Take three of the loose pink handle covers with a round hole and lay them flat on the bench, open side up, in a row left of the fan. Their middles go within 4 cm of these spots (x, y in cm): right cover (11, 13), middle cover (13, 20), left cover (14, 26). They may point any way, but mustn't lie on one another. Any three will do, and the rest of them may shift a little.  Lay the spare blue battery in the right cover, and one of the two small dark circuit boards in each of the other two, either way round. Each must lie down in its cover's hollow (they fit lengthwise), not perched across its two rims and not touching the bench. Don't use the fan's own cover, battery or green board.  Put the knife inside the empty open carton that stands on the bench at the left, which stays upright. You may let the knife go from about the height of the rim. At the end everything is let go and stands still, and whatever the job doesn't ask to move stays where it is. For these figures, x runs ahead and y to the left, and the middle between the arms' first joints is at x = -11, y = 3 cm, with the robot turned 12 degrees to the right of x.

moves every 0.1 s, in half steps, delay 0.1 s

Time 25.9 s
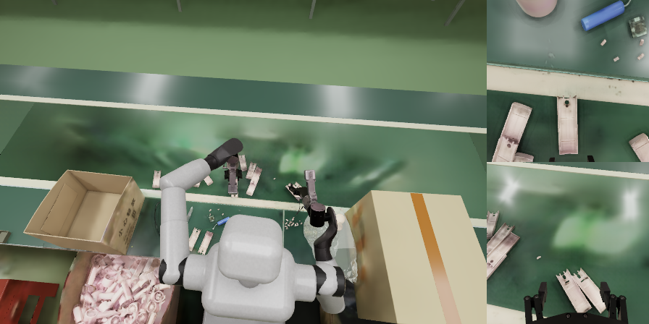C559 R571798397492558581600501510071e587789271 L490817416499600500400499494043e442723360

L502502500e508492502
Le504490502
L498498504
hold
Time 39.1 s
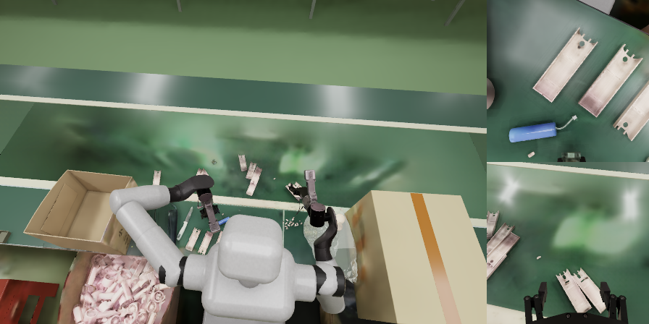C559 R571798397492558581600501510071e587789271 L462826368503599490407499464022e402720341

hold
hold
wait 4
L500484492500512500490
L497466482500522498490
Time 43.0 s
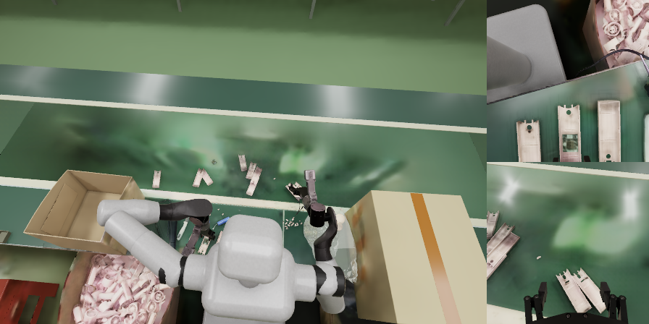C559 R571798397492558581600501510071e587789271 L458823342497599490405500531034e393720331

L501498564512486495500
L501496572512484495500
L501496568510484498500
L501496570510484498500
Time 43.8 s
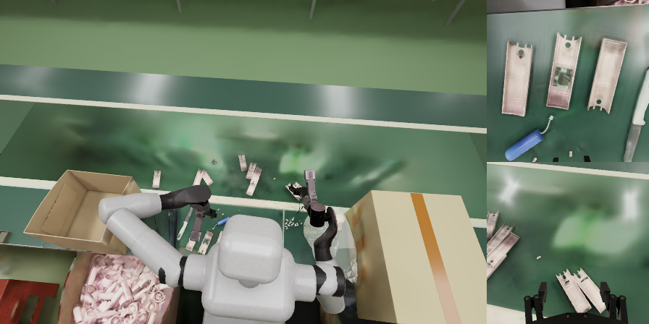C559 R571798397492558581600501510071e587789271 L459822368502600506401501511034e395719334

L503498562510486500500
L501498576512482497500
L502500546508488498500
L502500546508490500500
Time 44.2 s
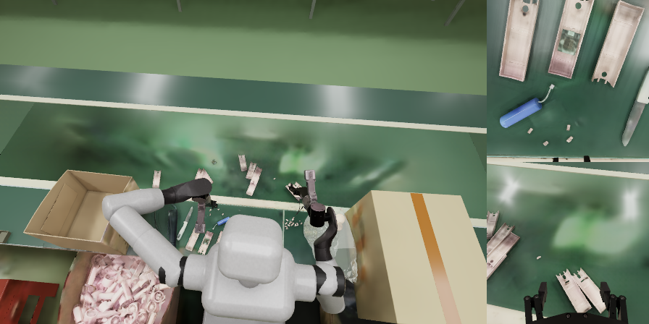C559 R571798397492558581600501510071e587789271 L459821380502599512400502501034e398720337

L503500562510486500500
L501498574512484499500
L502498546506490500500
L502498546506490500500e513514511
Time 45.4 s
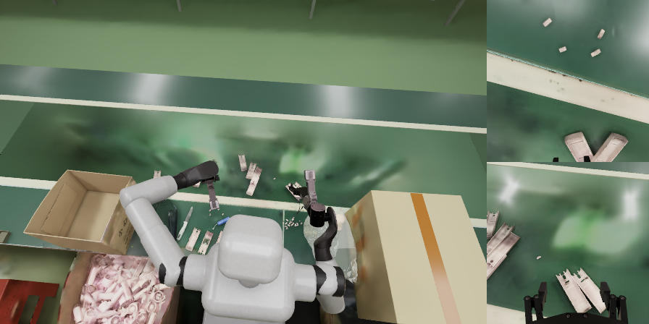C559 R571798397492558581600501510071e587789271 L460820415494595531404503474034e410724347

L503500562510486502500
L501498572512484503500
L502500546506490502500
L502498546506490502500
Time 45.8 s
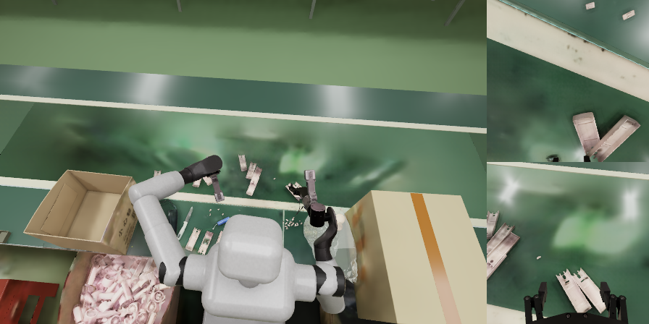C559 R571798397492558581600501510071e587789271 L460820427489592537406503465034e417726352

L501500562510486504500
L503498568510484504500
L504500546506490502500
L502500538506492502500
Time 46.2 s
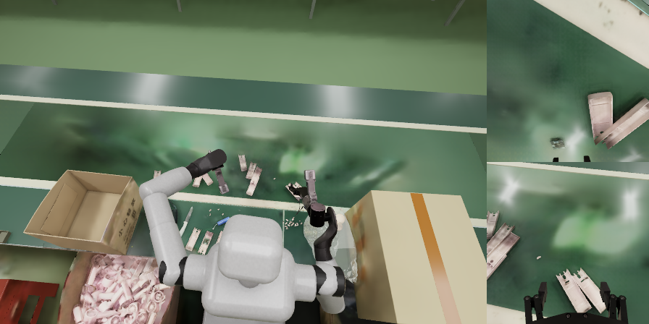C559 R571798397492558581600501510071e587789271 L460819438484590541410504457034e425728355

L500502538506492504500
L502500536506492504500
L503500528504492502500
L501500522502494500500
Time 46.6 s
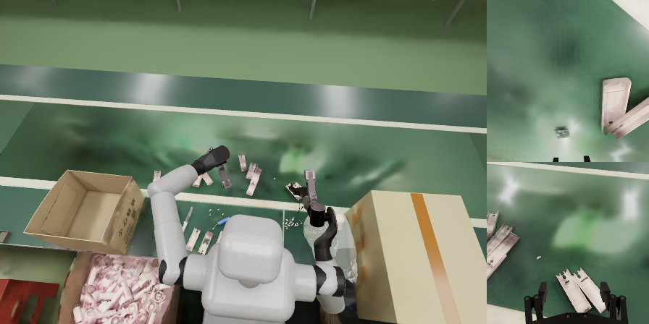C559 R571798397492558581600501510071e587789271 L460819445480588543412503452034e431730357

L501500518502496500500
L501500516
L503502514502498502500
L503502514502496502500
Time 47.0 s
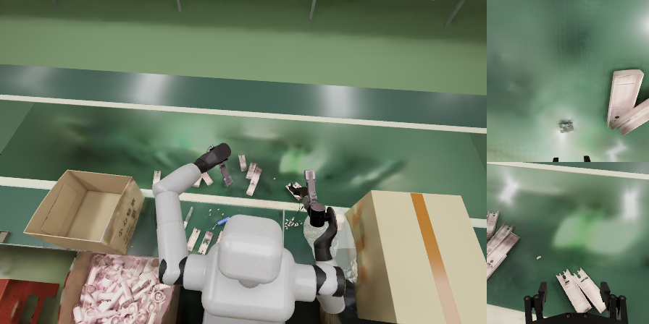C559 R571798397492558581600501510071e587789271 L460819449478587544414504450034e435731358

L503502514502496502500
L500500508
hold
hold
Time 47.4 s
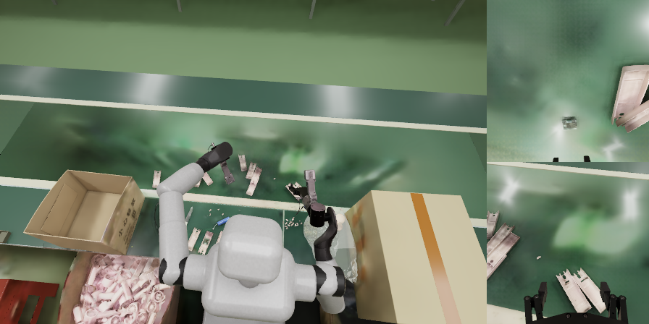C559 R571798397492558581600501510071e587789271 L461819451477586545415504448034e438732358

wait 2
L498518504500498500505
L496534508500496500505
L496552508500494500500
L494560510500492500500
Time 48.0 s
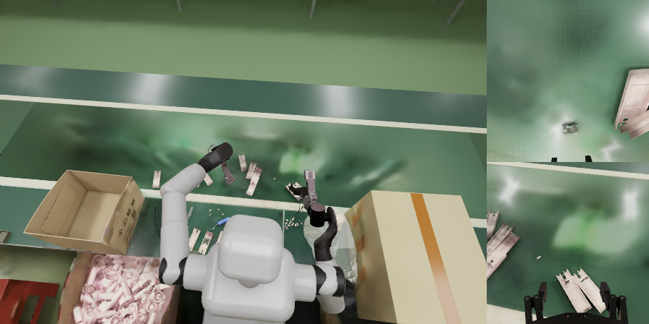C559 R571798397492558581600501510071e587789271 L460824452476586544416504446038e442736358

L494552508
L494540506
L494526506
L496520504
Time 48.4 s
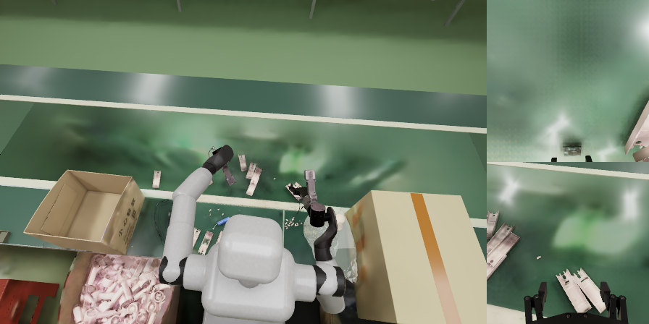C559 R571798397492558581600501510071e587789271 L459833454475587543417504444038e451743357

L496514502
L496510500
L498504500500500500476
L500502502500500500476
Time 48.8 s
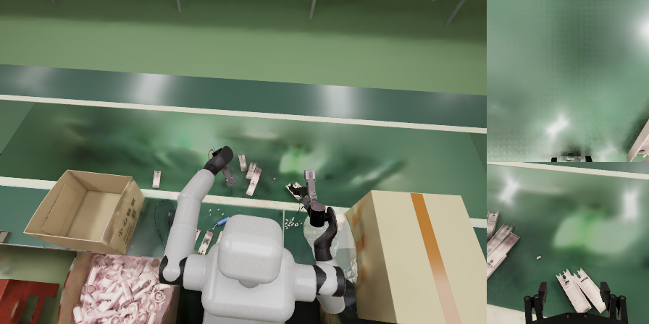C559 R571798397492558581600501510071e587789271 L459835454475586543417504444030e454745356

L500500502500500500484
L500500500500500500493
L500500500500500500493
L500500500500500500493
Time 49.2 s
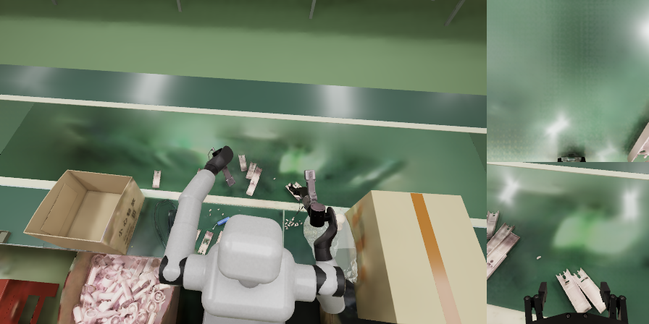C559 R571798397492558581600501510071e587789271 L459835454475587543417504444021e454745356

L500486500
L500474500
L500454504
L502444504
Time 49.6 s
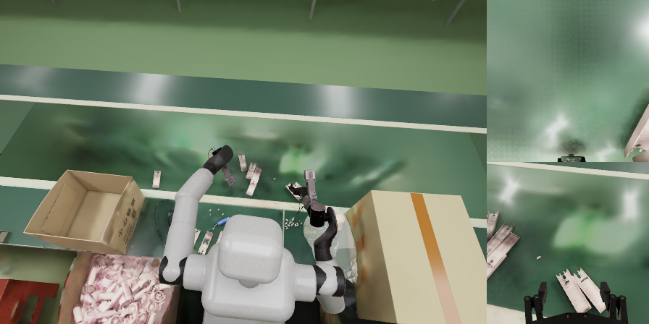C559 R571798397492558581600501510071e587789271 L459831454474587543417503444021e451742357

L502460504
L502484504
hold
hold
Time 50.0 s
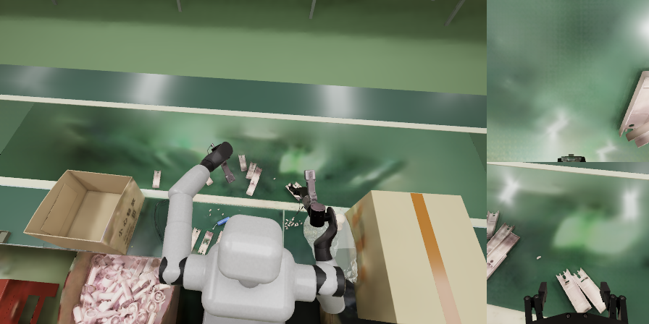C559 R571798397492558581600501510071e587789271 L459826454475587543417504444021e446738358

hold
L497484486498488500490
L495468472498476498490
L496466456498470496490
L491474440496466496490
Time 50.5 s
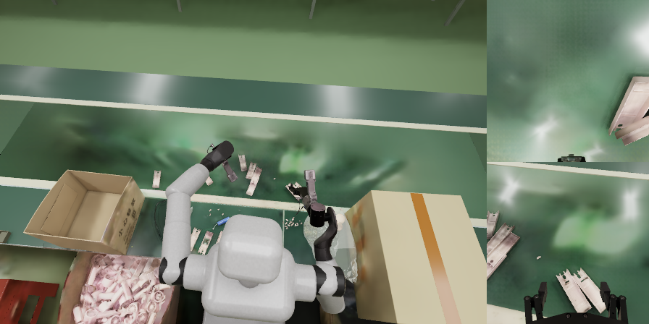C559 R571798397492558581600501510071e587789271 L457822448469587537427503431021e443736358

L496486458498480496490
L496490458498480496490
L489492438498468496490
L496494456498478498490
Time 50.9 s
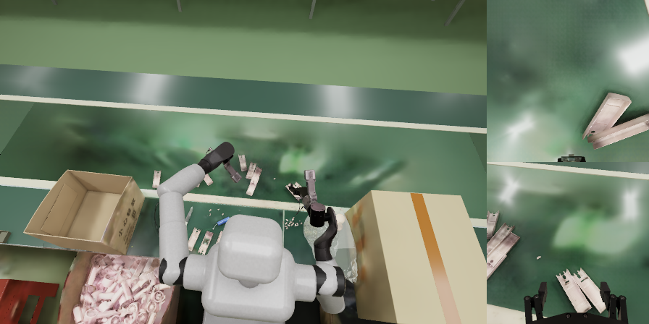C559 R571798397492558581600501510071e587789271 L455820437464589528443503418021e436733358

L496496456498480498490e486476501
L491496440498470496490e480470499
L488494460500480500490
L490498458500478498490
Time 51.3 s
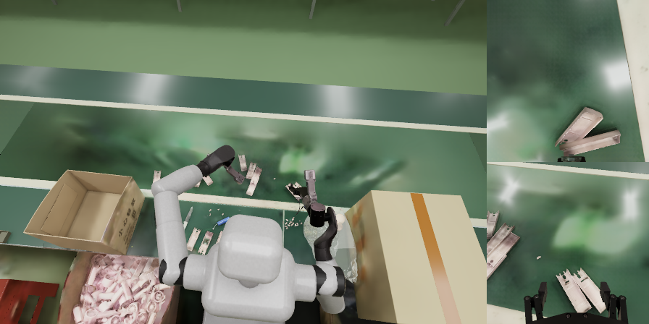C559 R571798397492558581600501510071e587789271 L454819428462590521458503410021e432729357

L489498438498468496490
L492498454498478496490e488472499
L494498456498478496490e490466498
L486494445500470500490
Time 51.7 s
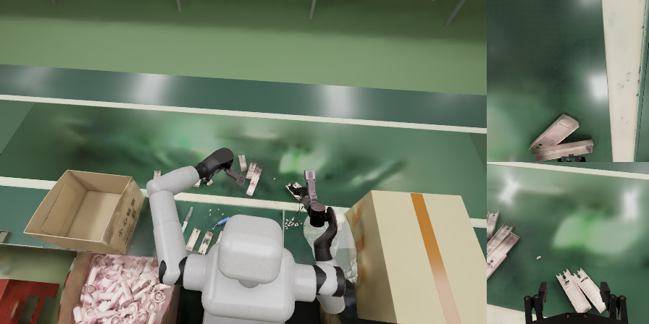C559 R571798397492558581600501510071e587789271 L453819417462592512477503403021e428727356

L490498458500480498490
L492500454500480496490
L489498438500468496490e476476491
L492498454498478496490e490472496
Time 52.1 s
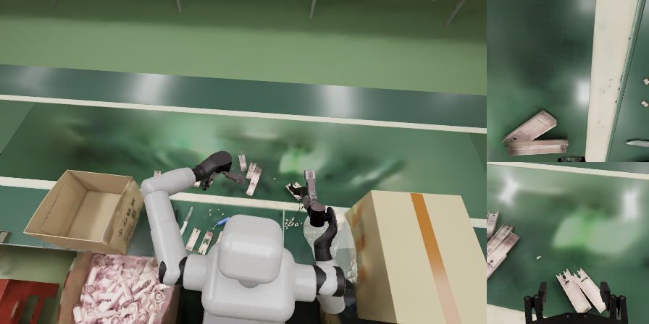C559 R571798397492558581600501510071e587789271 L451820404463593503497502400021e424724355

L488494460500480498490
L487498442502468498490
L492500456500478498490
L494502452500480496490e480484491
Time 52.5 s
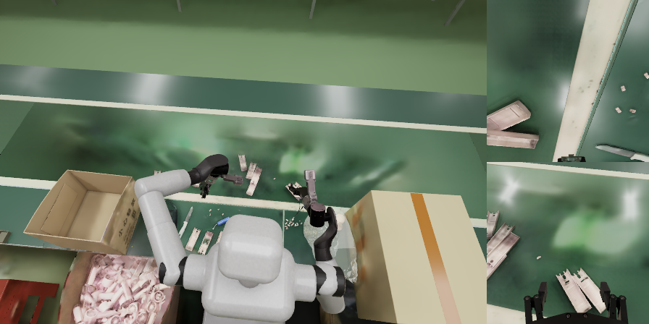C559 R571798397492558581600501510071e587789271 L449819396464593497514502401021e420720353

L491500436500468494490e504424498
L484496459500480500490
L480492455504474500490e510428496
L479494441504468500490
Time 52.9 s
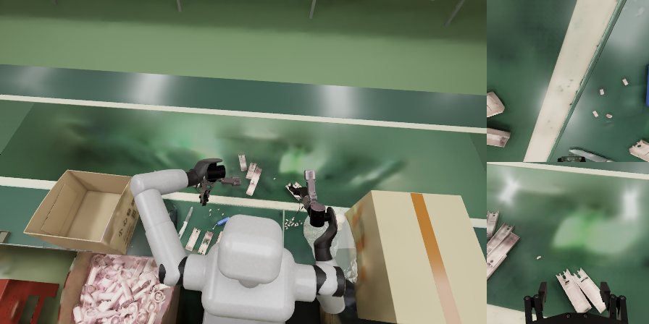C559 R571798397492558581600501510071e587789271 L449820385469595490532501405021e419712352

L484496457502476500490
L482496451502474500490
L485496437502468498490
L486498457502480498490
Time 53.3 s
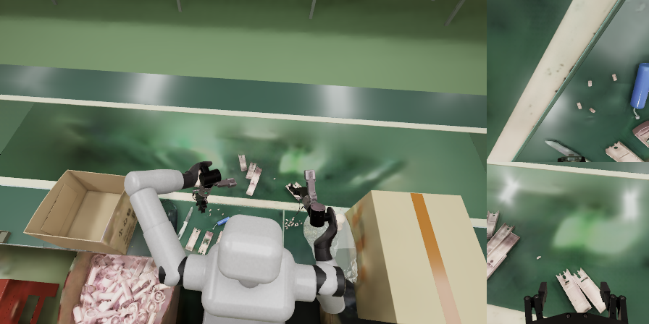C559 R571798397492558581600501510071e587789271 L446819373473595485552501414021e416705349

L488498456502478498490
L491500440502468496490
L490500456502480498490
L488500456502480498490
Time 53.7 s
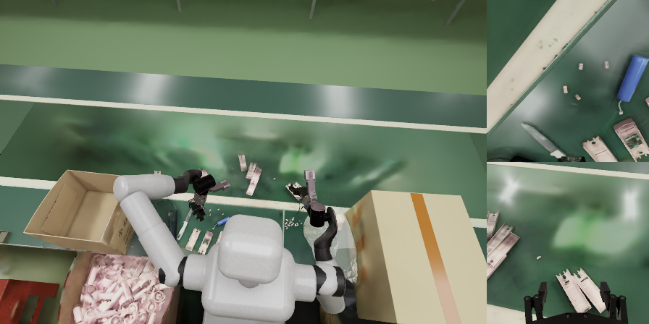C559 R571798397492558581600501510071e587789271 L444819364478596482565501424021e409704344

L489502440504468496490e450504460
L488500454502478498490e452516464
L494504452502478496490
L493508438504468496490
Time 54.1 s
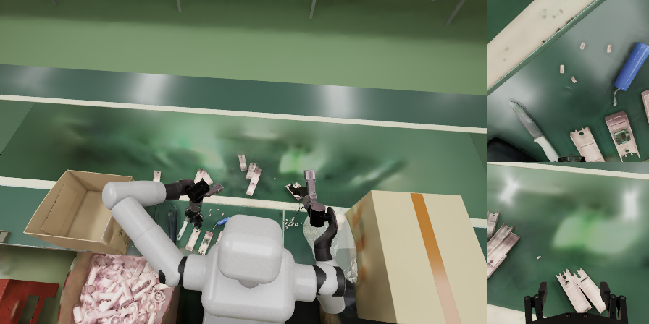C559 R571798397492558581600501510071e587789271 L443820355484597481578501438021e401705338

L490506450500478498490e454526458
L492508452502478498490e450540450
L495518438504468496490
L496514448500478496490
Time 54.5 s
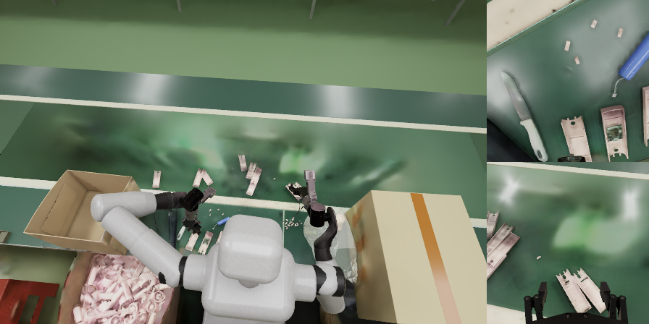C559 R571798397492558581600501510071e587789271 L441822343489598481590501456021e393710329

L497526466500482498490e472542465
L497542474504476498490e475552467
L499542474500484498490
L499532486498496500504
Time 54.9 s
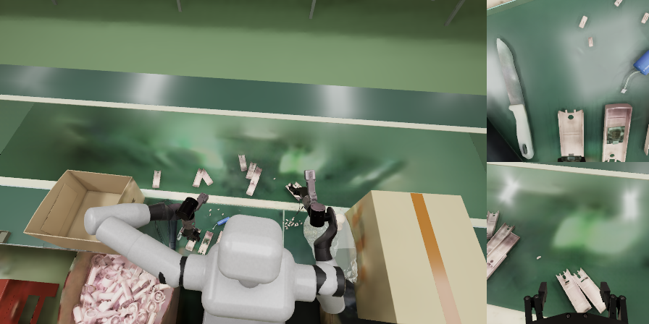C559 R571798397492558581600501510071e587789271 L440829338493598481595500467021e388717323

L500522500e498528496
L500514498498500500490e491532488
L500508496498500498514
L498504498500500500513
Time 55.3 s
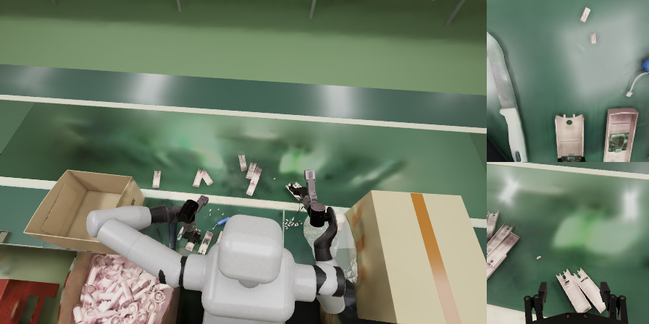C559 R571798397492558581600501510071e587789271 L441832338493598480594500467024e387721323

L500502500500500500510
hold
hold
hold
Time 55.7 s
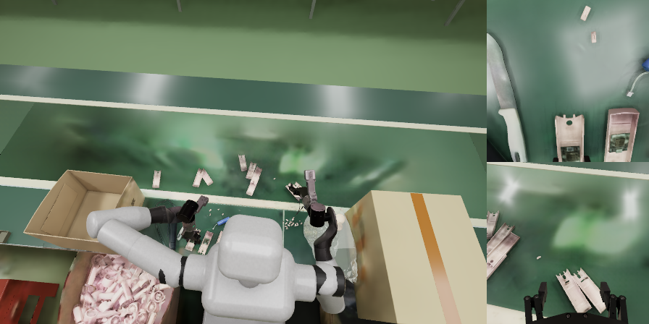C559 R571798397492558581600501510071e587789271 L441832338493598480594500467034e387721322

hold
L500486500
L500474500
L500458502
L500446504e485496467
L502464506e489502476
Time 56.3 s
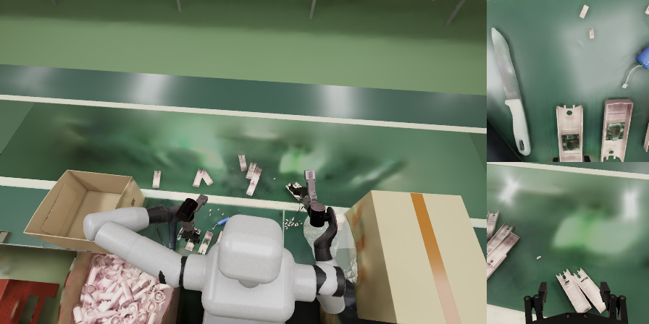C559 R571798397492558581600501510071e587789271 L440824337493598479594500467034e386720319

L504488504
L502500496
hold
hold
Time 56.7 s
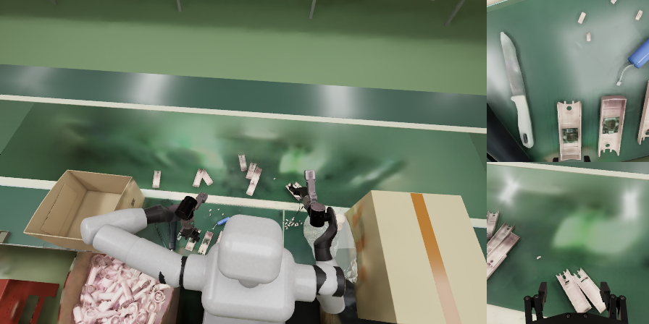C559 R571798397492558581600501510071e587789271 L440823338493598480594500467034e385720319

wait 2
L517496511504510500500
L533494525506522498500
L550492534508532496500
L554492538508536496500
L556490540508538496500
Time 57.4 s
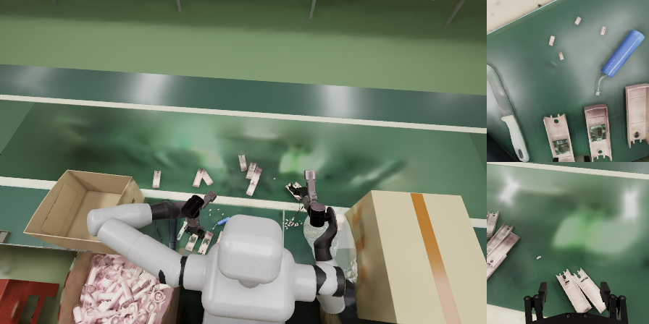C559 R571798397492558581600501510071e587789271 L449821344492599487586500449034e390720326

L556490542508538496500
L556490542508536494500
L556490542508536492500
L533496523504520496500e527480531
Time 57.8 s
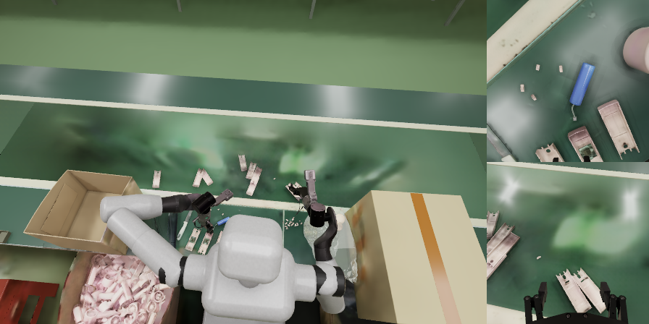C559 R571798397492558581600501510071e587789271 L461819352495600494568500427034e396719335

L529496519504518498500e529476529
L529494529506524498500
L533492529504522496500
L519496515502510498500
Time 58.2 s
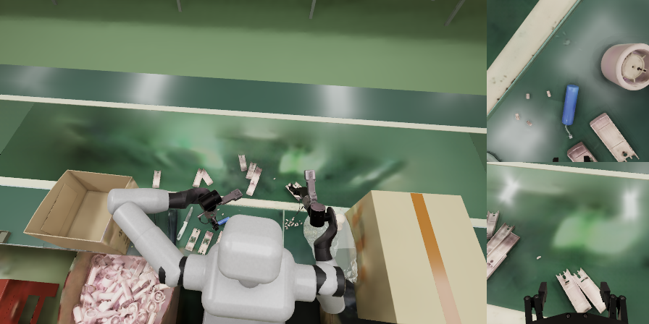C559 R571798397492558581600501510071e587789271 L467818357497600497557500418034e401716340

L515498511502508498500e519478515
L517498513502512498500e523472517
L515494519504512498500
L513496513502508498500
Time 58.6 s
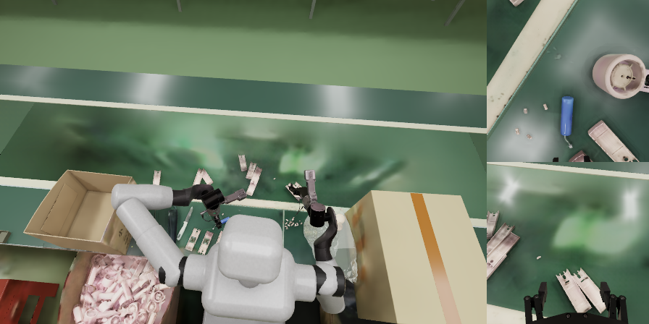C559 R571798397492558581600501510071e587789271 L470818359499600499551500414034e405713343

L510498510500508498500e519478511
L510498510502508500500e523472513
L509496516504508500500
L511498514502506498500
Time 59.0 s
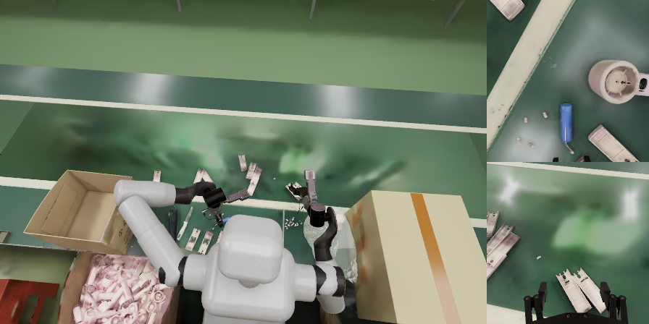C559 R571798397492558581600501510071e587789271 L473817360500600500546500411034e407711345

L504498508e512486505
Le510486506
L498498504
hold
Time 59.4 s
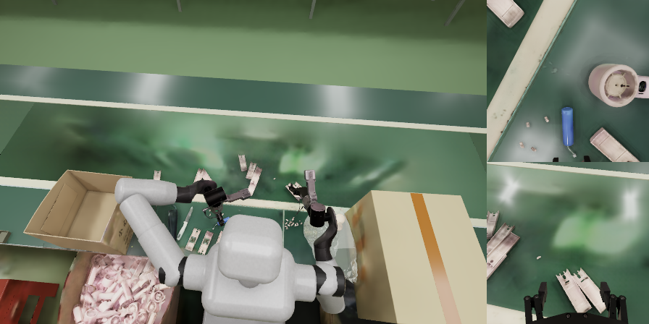C559 R571798397492558581600501510071e587789271 L473817361500600500545500411034e409710346

hold
L506516506500500500494
L512532509500500500494
L516552509
L518562509
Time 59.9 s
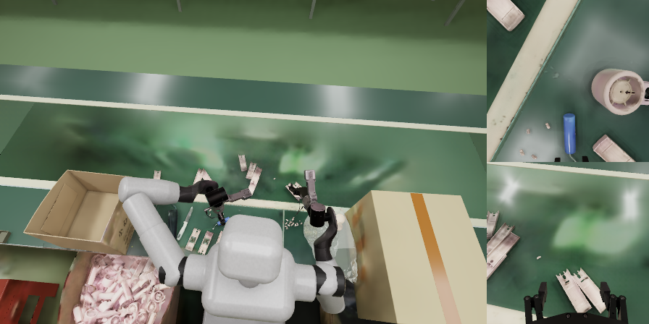C559 R571798397492558581600501510071e587789271 L476822363501600501545500411028e412712348

L512556501
L504546498
L500532498
L498522498
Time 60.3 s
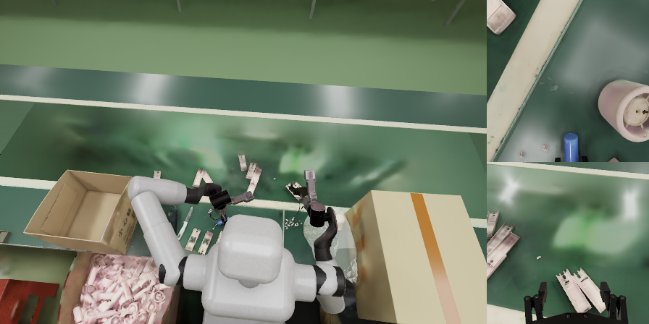C559 R571798397492558581600501510071e587789271 L477832364500600500545500411028e416717351

L500514498
L498512498
L498508500500500502481
L500504500500500502481
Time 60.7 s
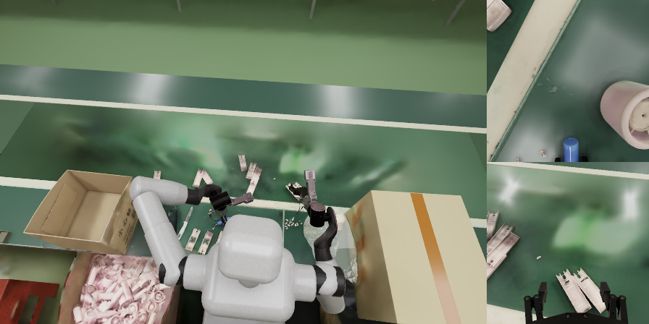C559 R571798397492558581600501510071e587789271 L477834364500600500545500411021e417719352

L500502498500500500488
L498502498500500500491
L498502498500500500492
L498502498500500500492
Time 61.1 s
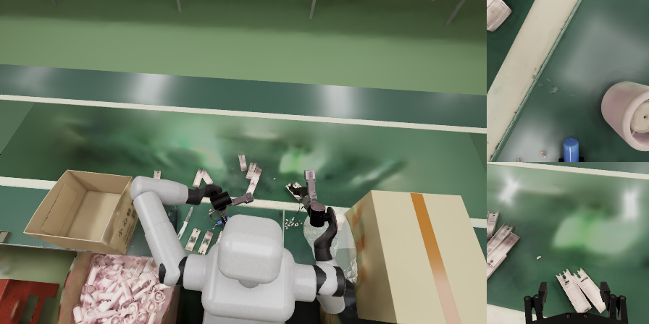C559 R571798397492558581600501510071e587789271 L477834364500600500545500411018e417719352

L500488498
L500474498
L500456502
L502444506
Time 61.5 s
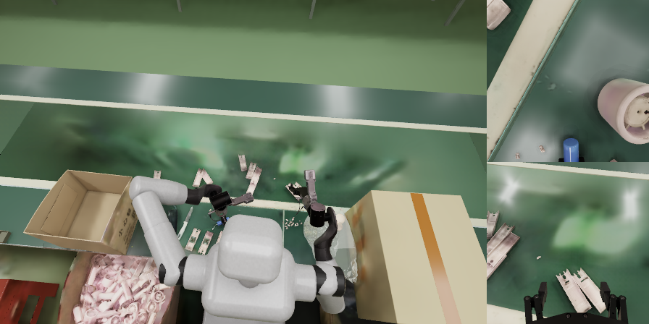C559 R571798397492558581600501510071e587789271 L477830363500600499545500411018e416717351

L502462506
L502486506
hold
hold
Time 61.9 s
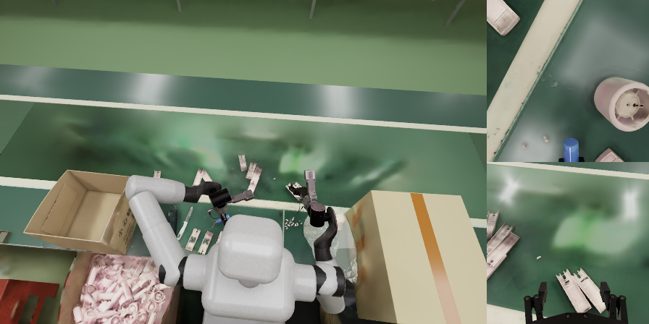C559 R571798397492558581600501510071e587789271 L477825364500600500545500411018e414714350

L499492482500486500490
L496488464500470500490
L496488456500464500490
L496490454500464500490
L496496452500464500490e473520483
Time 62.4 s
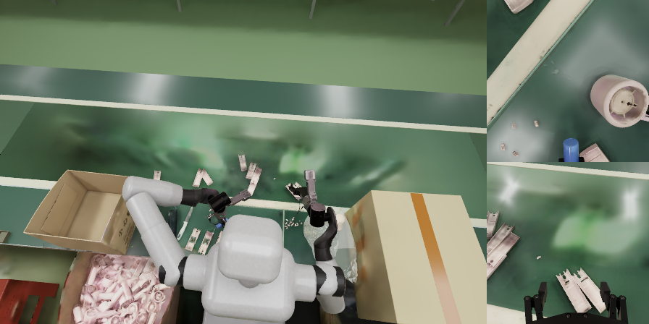C559 R571798397492558581600501510071e587789271 L477823355500600500566500425018e411714348

L496500450500462500490e469530481
L500506448500464498490
L500506458500472498490
L499506466498478498490
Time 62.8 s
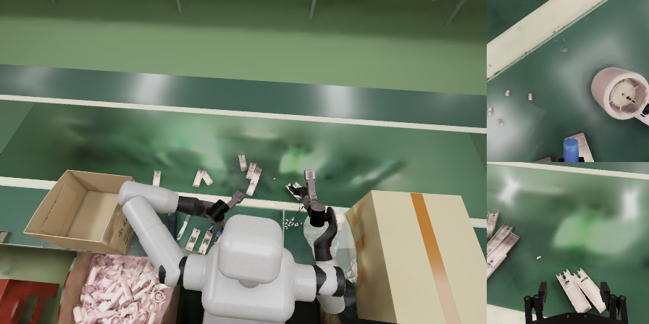C559 R571798397492558581600501510071e587789271 L476824346500600501583500444018e407718345

L497504480498488500490e488522491
L497504484500490500490e488524491
L501504482500486498490
L501504482498488500490
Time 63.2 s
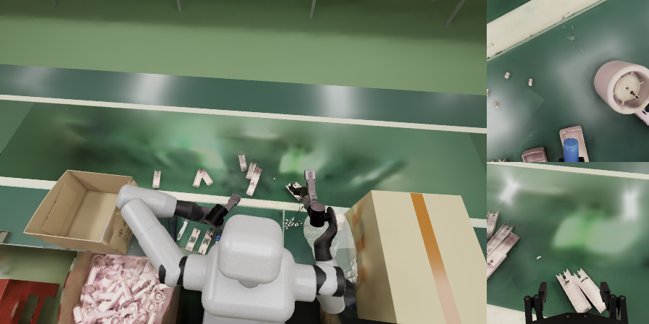C559 R571798397492558581600501510071e587789271 L475825343500600500588500453018e405721344

L501504484498490500490
L501504486500488500490
L499506484500488500490
L499504488500492500490e492518492
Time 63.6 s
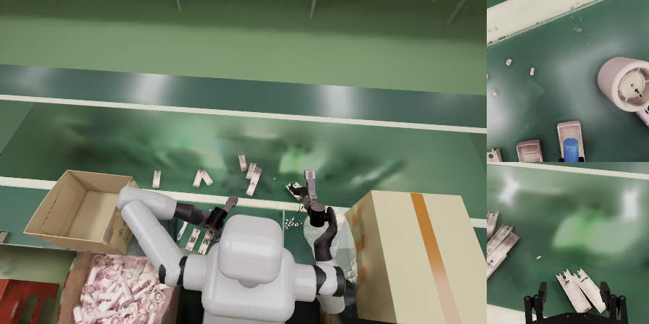C559 R571798397492558581600501510071e587789271 L475826340500600500592500461018e405723344

L500502492e494514492
L502500498
hold
hold
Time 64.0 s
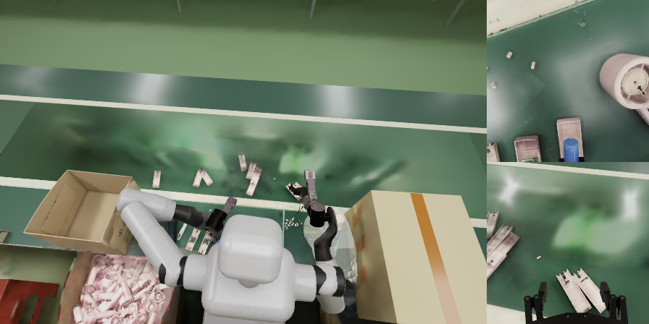C559 R571798397492558581600501510071e587789271 L475826339500600500593500462018e404725343

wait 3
L504514502
L506526506
L502528502
L498524500
L498516498
